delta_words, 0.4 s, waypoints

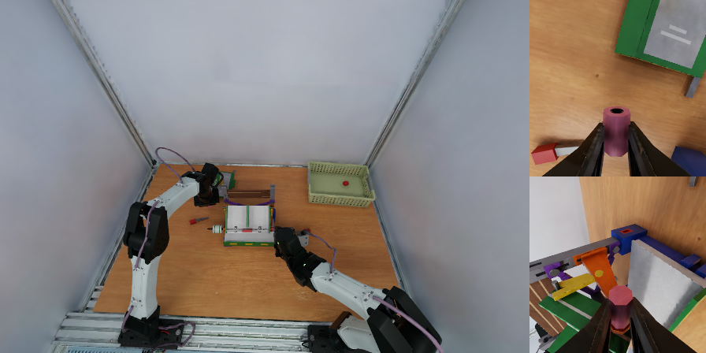R 49 767 368, -25 53 81, 0 83 -55, 15. L -246 844 533, -6 97 23, 98 2 19, 19. Camera 895, 0 77 63, 100 0 0

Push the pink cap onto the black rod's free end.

R right 0 close 15 L left 109 up 71 near 95 tipaway 7 cw 30 tipleft 11 close 19
